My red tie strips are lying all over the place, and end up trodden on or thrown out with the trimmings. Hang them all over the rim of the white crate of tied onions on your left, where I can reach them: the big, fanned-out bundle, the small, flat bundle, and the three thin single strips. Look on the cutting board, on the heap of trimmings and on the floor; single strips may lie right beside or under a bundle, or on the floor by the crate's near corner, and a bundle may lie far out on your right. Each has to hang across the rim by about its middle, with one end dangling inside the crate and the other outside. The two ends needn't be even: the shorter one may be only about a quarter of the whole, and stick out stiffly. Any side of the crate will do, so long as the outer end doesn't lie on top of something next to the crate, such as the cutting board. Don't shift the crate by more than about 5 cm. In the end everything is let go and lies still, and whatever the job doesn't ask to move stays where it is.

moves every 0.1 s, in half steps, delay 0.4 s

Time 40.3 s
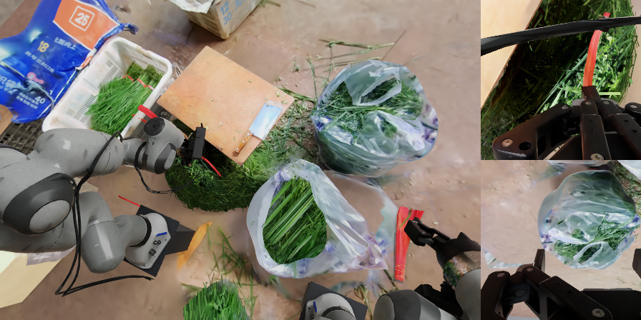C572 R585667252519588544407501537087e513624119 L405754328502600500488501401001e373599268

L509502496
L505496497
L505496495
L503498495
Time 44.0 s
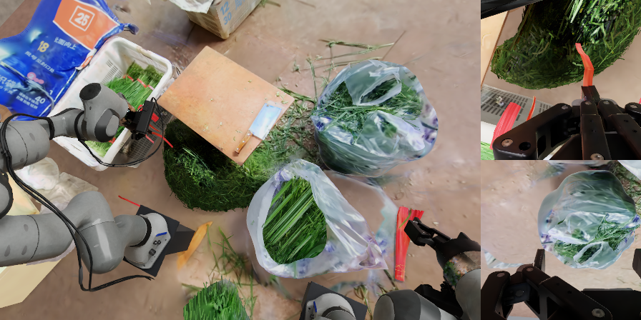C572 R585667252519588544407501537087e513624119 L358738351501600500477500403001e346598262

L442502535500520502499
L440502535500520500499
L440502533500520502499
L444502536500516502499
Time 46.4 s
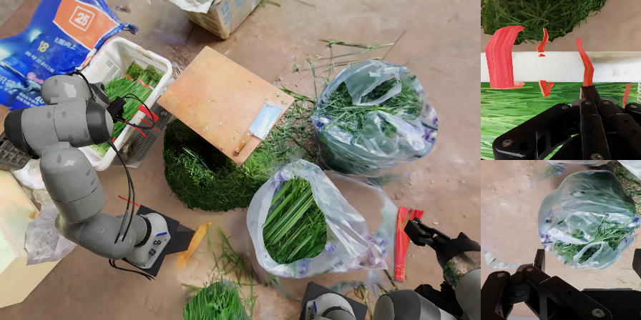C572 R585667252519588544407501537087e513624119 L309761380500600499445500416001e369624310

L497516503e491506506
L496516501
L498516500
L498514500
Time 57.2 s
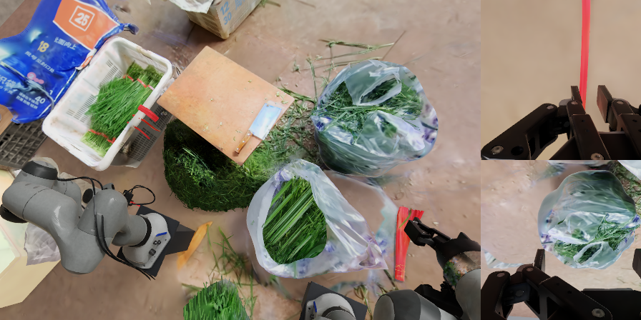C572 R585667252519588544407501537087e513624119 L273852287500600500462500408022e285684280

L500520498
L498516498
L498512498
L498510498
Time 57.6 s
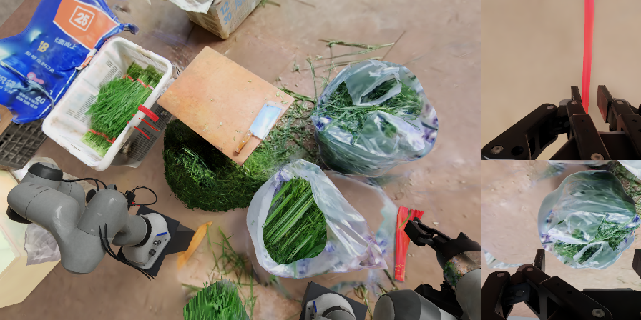C572 R585667252519588544407501537087e513624119 L273857287500600500462500408022e286689280

L500512500
L500510498
L498506498
L500506498
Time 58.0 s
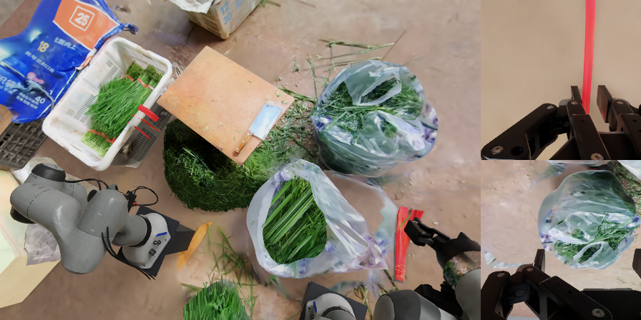C572 R585667252519588544407501537087e513624119 L273859287500600500462500408022e286692280

L500506498
L500506500
L500506500
L500506500
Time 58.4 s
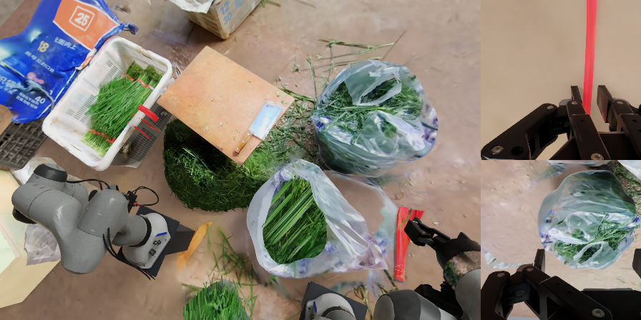C572 R585667252519588544407501537087e513624119 L273861287500600500462500408022e286693280

L500506500
L500506500
L500506500
L500506500
L500506500
L500506500
L500506500
L500506500
L500506500
L500506500
L500506500
L500504500
L500502500
L500502500500498500478
L500502500500498500478
L500502498500500500481
L499502496500502500492
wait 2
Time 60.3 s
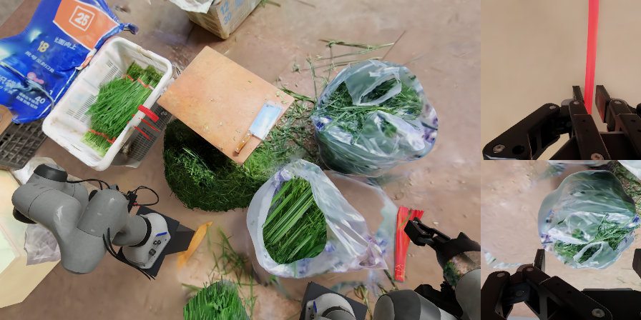C572 R585667252519588544407501537087e513624119 L273861287500600500462500407014e286693280

hold
hold
hold
hold
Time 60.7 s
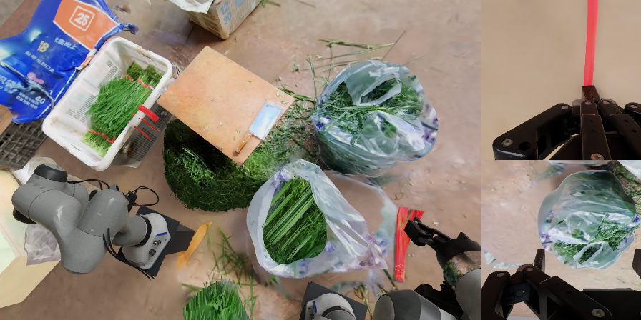C572 R585667252519588544407501537087e513624119 L273861287500600500462500408001e286692280

hold
L499472496
L499444494
L503400493
L505380495
L507374494
L509378492
L509378492
L509378492
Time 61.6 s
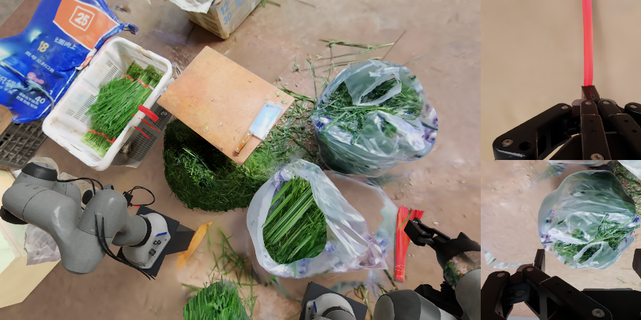C572 R585667252519588544407501537087e513624119 L272852286500600500462500407001e285684279

L507376494
L509378494
L510378492
L510378490
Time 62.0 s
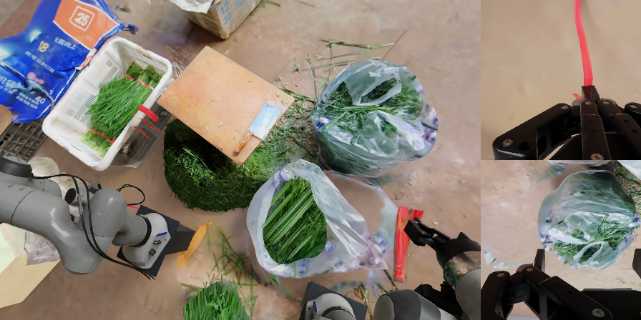C572 R585667252519588544407501537087e513624119 L272824284500600500462500407001e286657277

L508378490498504498500
L509380492
L514380499500504498500
L518380506500504498500
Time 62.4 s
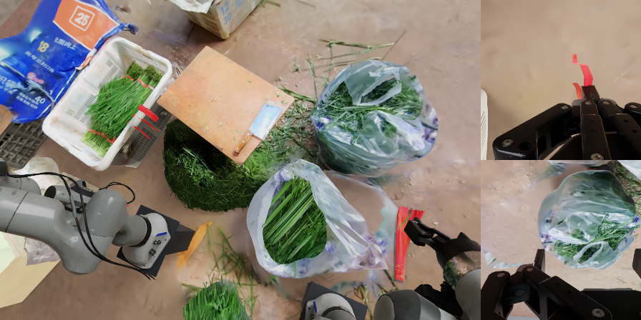C572 R585667252519588544407501537087e513624119 L271803283500600500462500407001e294635273

L527386521500506498500
L535392540
L542400552500504500500
L541402551
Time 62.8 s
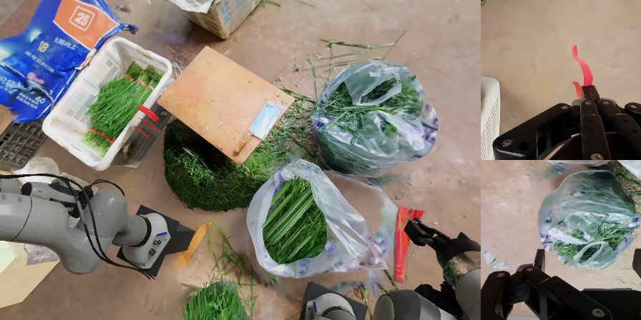C572 R585667252519588544407501537087e513624119 L271779282500600500460500408001e313613267

L544402552498504498500
L544402554
L545406558500504498500
L545410558
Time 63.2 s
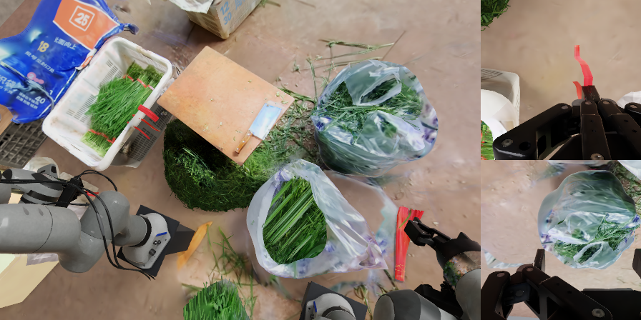C572 R585667252519588544407501537087e513624119 L277753290499600500456500410001e340599258

L532450534
L516484509
L505510493
L504506499
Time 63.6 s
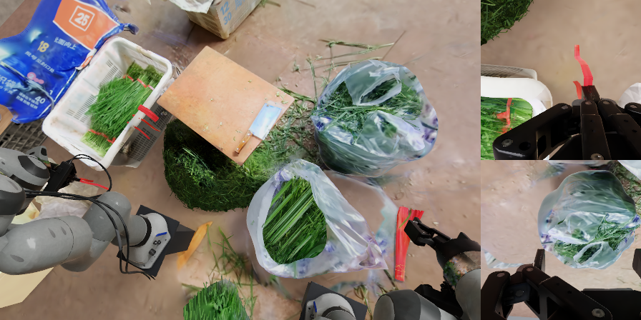C572 R585667252519588544407501537087e513624119 L284733302500600500454500411001e359595249

L506500501
L506500501
L506500501
L504500499
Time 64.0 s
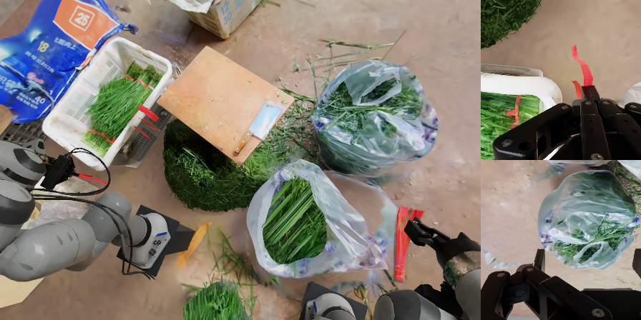C572 R585667252519588544407501537087e513624119 L286729305500600500454500411001e363595246

hold
hold
hold
hold
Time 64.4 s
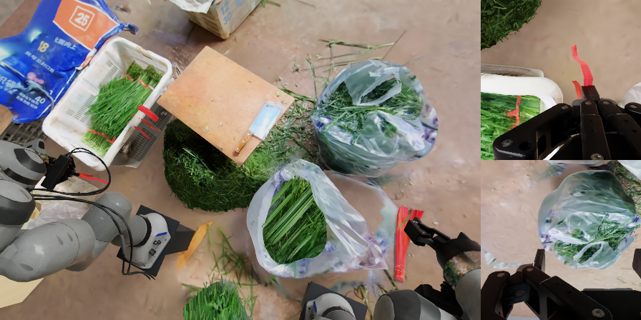C572 R585667252519588544407501537087e513624119 L287729305500600500454500411001e363595246

L514484517500502500500
L526468535
L540466553500502500500
L540476555498502500500
L535490550
L536496552500502500500
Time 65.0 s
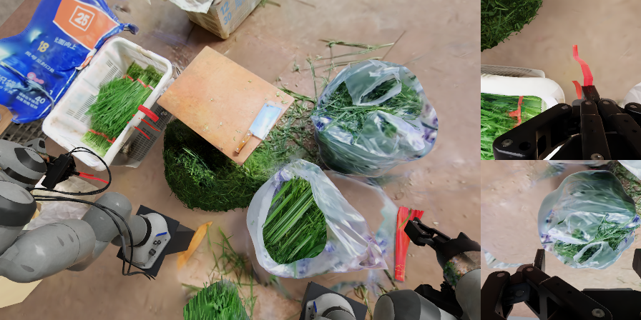C572 R585667252519588544407501537087e513624119 L288727307500600500453500412001e365595246

L538502553
L538508553500502498500
L536510556500504500500
L536514556
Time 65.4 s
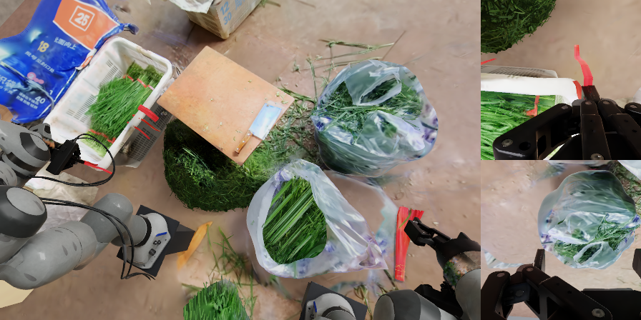C572 R585667252519588544407501537087e513624119 L297723318500600500452499412001e368596245

L538514555
L538516553500502500500
L534518556
L536520554
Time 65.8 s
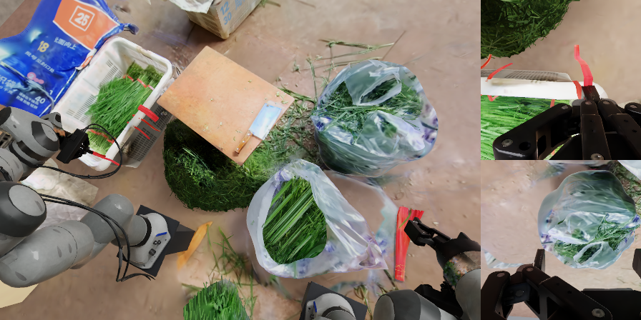C572 R585667252519588544407501537087e513624119 L305724328500600500450500414001e366595248

L534526554500502500500
L531530551
L529534551500504500500
L515542550
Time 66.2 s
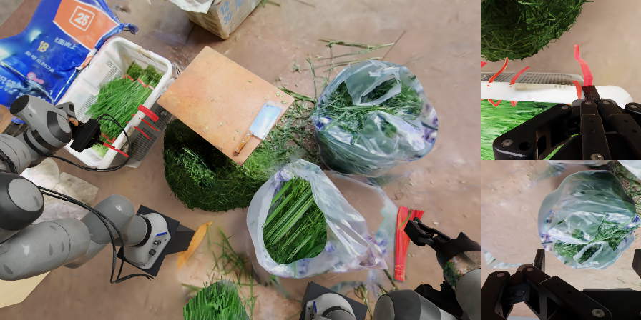C572 R585667252519588544407501537087e513624119 L312726338500600500449500414001e363595253

L500550549
L495550544500502500500
L475538544
L454522544500502502500
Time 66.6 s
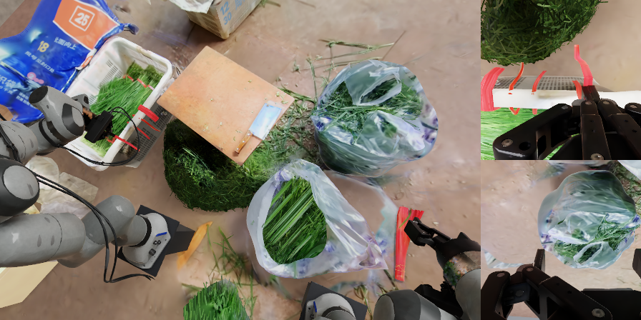C572 R585667252519588544407501537087e513624119 L320733349500600500447500415001e357597262

L446518542
L447518540
L443508541
L440502537
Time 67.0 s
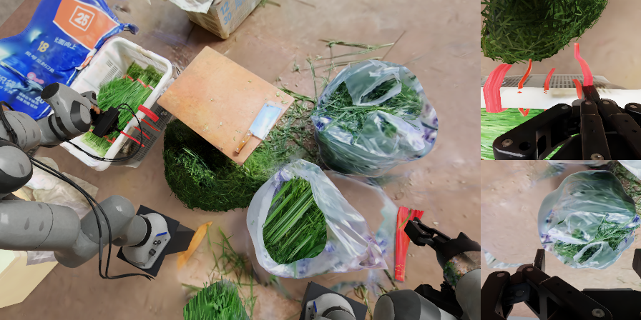C572 R585667252519588544407501537087e513624119 L318741358500600500446500416001e347600273

L451526531
L459550529
L470548521
L488550511
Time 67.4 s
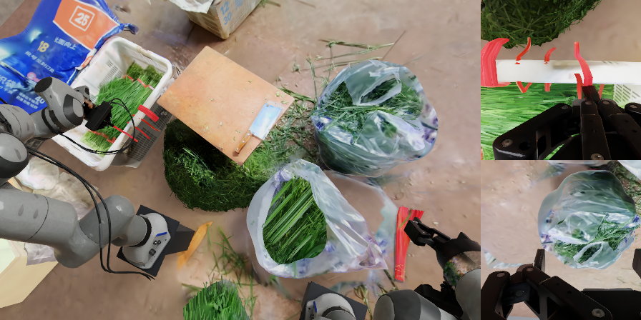C572 R585667252519588544407501537087e513624119 L306743366500600500446500416001e339605280

L507554496
L511564494
L502546498
L498530500
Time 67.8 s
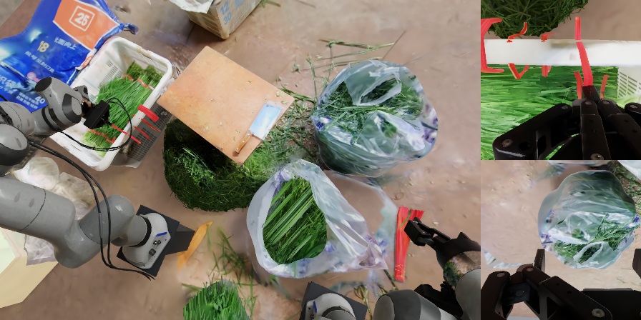C572 R585667252519588544407501537087e513624119 L299751370500600500446500416001e332611287

L502524500
L504534499
L502532500
L500522498
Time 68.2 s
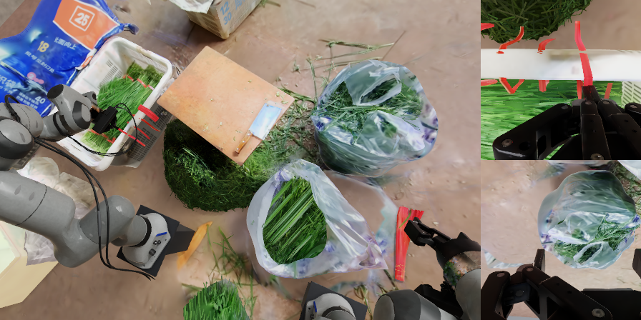C572 R585667252519588544407501537087e513624119 L301761369500600500446500416001e329615291

L500518500
L500518500
L500520500
L500518500
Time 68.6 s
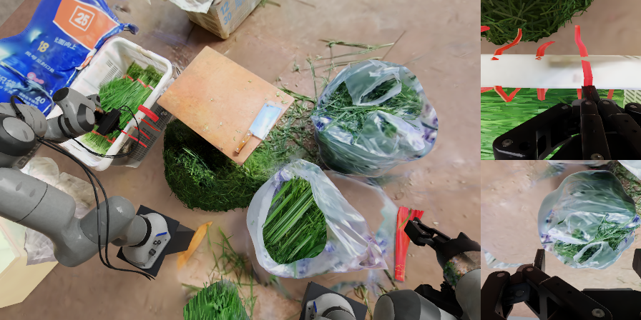C572 R585667252519588544407501537087e513624119 L302766369500600500446500416001e328617294

L500514500
L498510502
L497506503
L497504503
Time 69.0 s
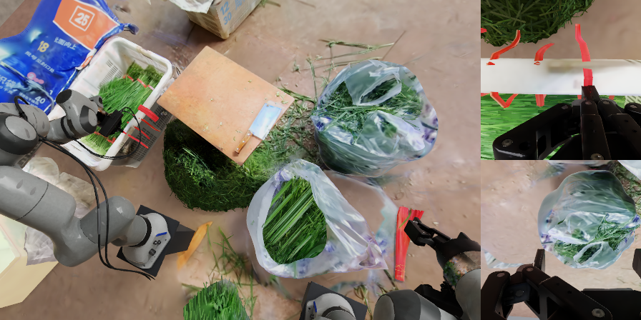C572 R585667252519588544407501537087e513624119 L302769368500600500446500416001e327618295

L498504500
L498504500
hold
hold
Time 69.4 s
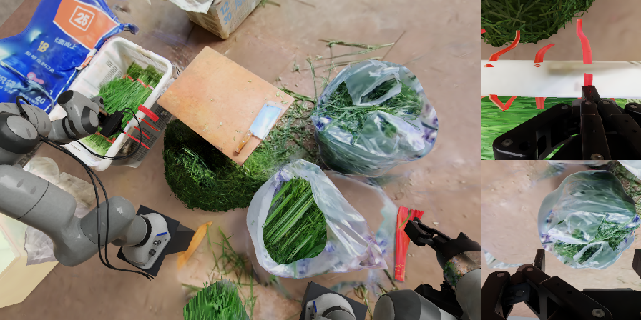C572 R585667252519588544407501537087e513624119 L303770369500600500446500416001e327619296

hold
hold
hold
hold
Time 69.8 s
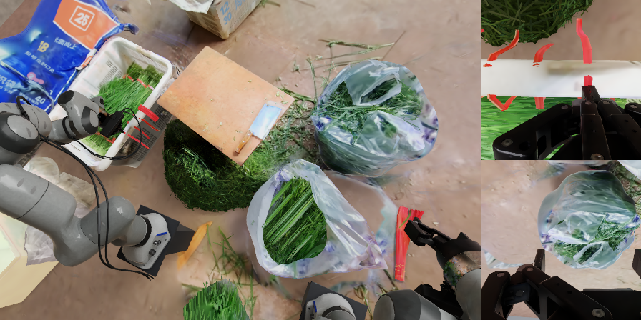C572 R585667252519588544407501537087e513624119 L302771369500600500446500416001e327619296

hold
hold
hold
L500498500500502500522
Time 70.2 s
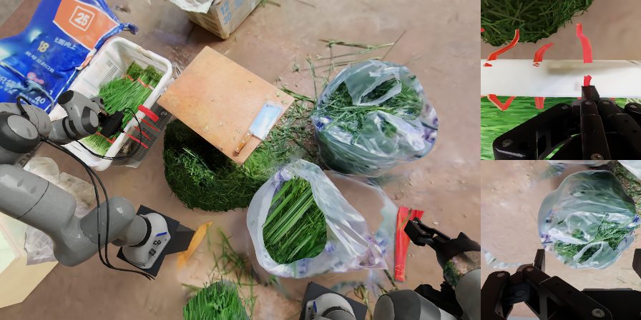C572 R585667252519588544407501537087e513624119 L302771369500600500446500416001e327619296

L500498500500502500522
L500496500500500498519
L500494500500500498509
L502472500
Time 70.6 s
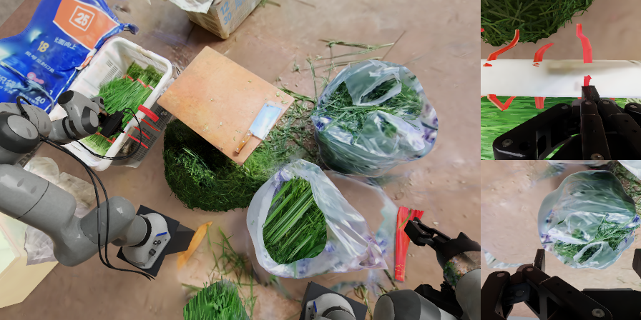C572 R585667252519588544407501537087e513624119 L302771369500600500446500416001e327619296

L502452498
L517414486
L533396475
L528430480
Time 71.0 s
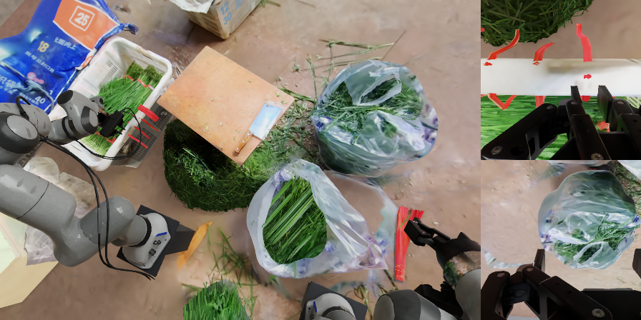C572 R585667252519588544407501537087e513624119 L302770369500600500445500416023e327618295

L512478489
L498516498
L498510500
L498494500
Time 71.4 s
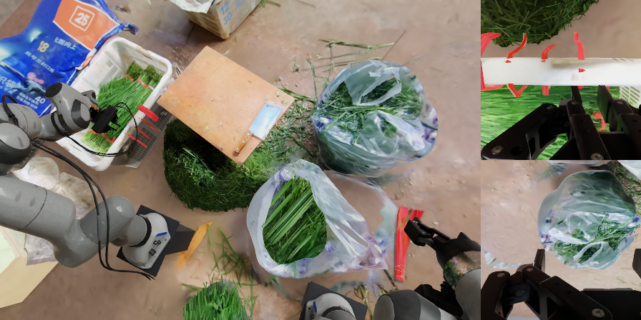C572 R585667252519588544407501537087e513624119 L305756368500600500445500416022e333610287

L500494498
L502500498
hold
hold
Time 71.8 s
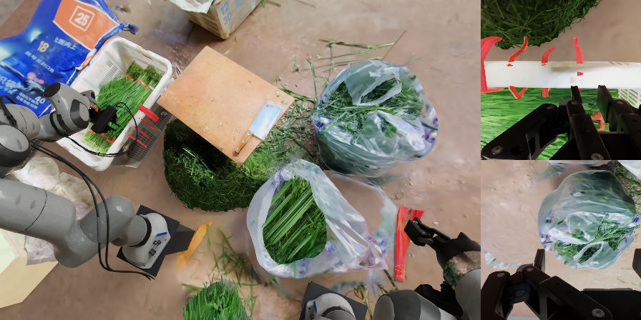C572 R585667252519588544407501537087e513624119 L306753366501600500445500416022e334609286

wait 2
R518520496496500501500
R537542490495498503500
R553556489493498504500
R553554491494498501500
R545548490494498501500
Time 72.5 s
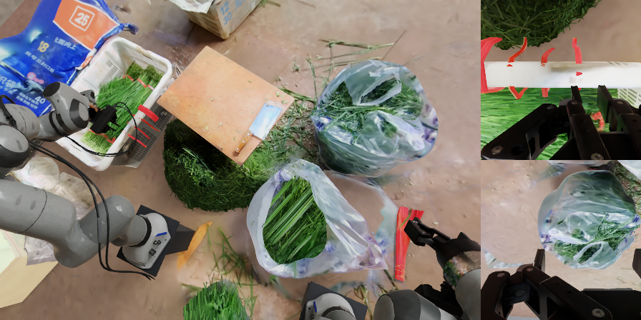C572 R585668251519588544407501537087e513623120 L306753366501600499445500416022e335608285

R545550490494498501500
R549552490493498504500
R549550490492500502500
R549550490492498502495
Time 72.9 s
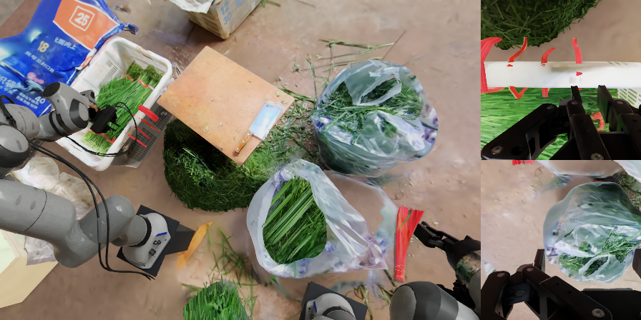C572 R593677249516590540407501536087e515618124 L306753366501600500445500416022e334608285

R547550490492498502495
R547550490495498503500
R549550492494498501500
R549550490492498502500
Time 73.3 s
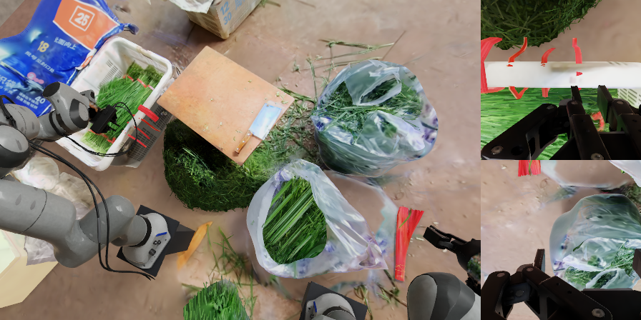C572 R604689247514593535406501535087e521611132 L306753366501600500445500416022e334608285

R547550492493498504500
R548550494493498504500
R547550492495498503500
R545550492495498503500
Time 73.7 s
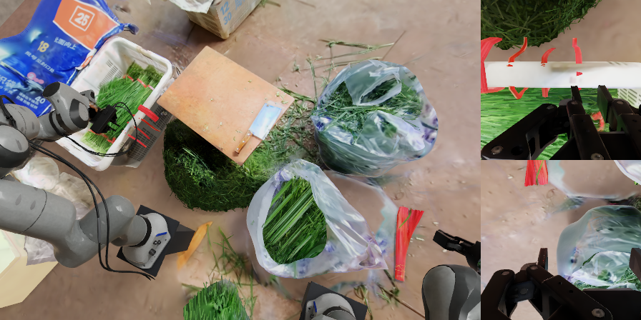C572 R613700244512595530406501534082e528604141 L306753366501600500445500416022e334608285

R543552493495498503495
R542556493493498504495
R541556491492500502500
R539556492494500501500
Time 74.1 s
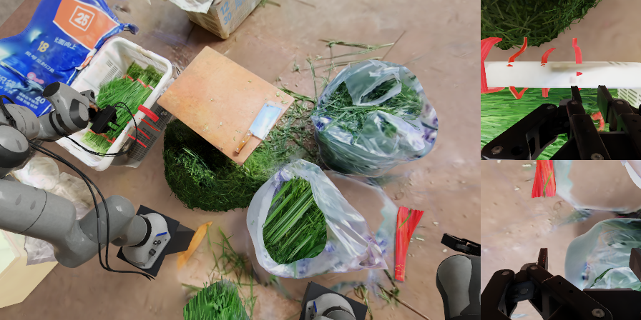C572 R622710241509596525405500533082e537599152 L306753366501600500445500416022e334608285

R535558493495498503500
R535560491495498503500
R535562493493498504500
R529564494493498504500
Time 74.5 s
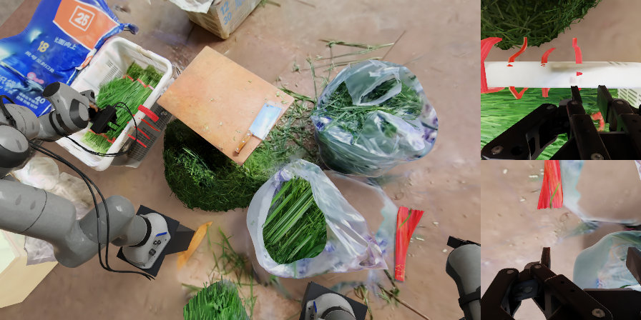C572 R630720239507598520405500532077e546596163 L306753366501600500445500416022e334608285

R529562492493498504500
R527562492492498502500
R523564491492498502500
R521566492494498501500
